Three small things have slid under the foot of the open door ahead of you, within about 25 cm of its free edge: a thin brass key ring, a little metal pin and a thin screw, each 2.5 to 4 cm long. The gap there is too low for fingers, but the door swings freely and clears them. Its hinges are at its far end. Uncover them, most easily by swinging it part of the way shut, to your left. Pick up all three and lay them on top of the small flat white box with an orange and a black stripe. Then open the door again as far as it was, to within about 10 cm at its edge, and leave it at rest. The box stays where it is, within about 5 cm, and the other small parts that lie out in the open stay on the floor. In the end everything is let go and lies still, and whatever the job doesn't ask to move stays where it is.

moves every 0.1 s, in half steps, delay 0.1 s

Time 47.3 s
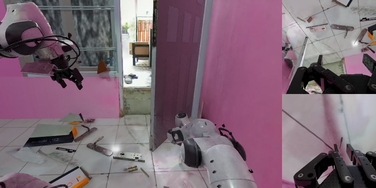C518 R586695488522594525424501565025e562596358 L419551412515590541405501532088e389549282

R505514510
R502508505
R501506503
R499508502
R499508502
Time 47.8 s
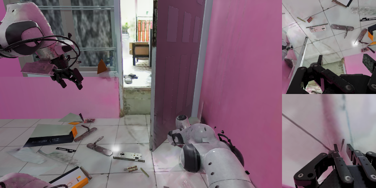C518 R587699489523594525424501565025e563603359 L419551412515590541405501532088e389549282

R499508504
R499508502500498500475
R499508502500498500475
R501508498500500500478
R501510498500500500488
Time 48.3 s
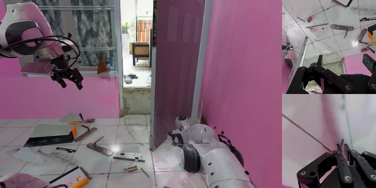C518 R587699490522594526423501564008e563603359 L419551412515590541405501532088e389549282

R498508499
R496508499
R496500499
R496492499
R494474493
R493454491
R489440485
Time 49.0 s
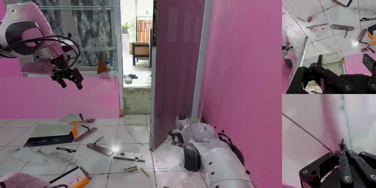C518 R586696489522594526423501564003e563600359 L419551412515590541405501532088e389549282

R486440482
R489460485
R497474490
R503492497
R503496499
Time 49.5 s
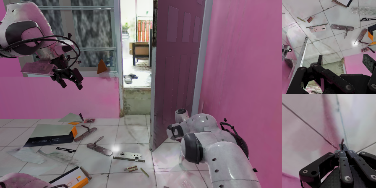C518 R583685486522594525423501564003e561588356 L419551412515590541405501532088e389549282

R502496501
hold
hold
hold
hold
hold
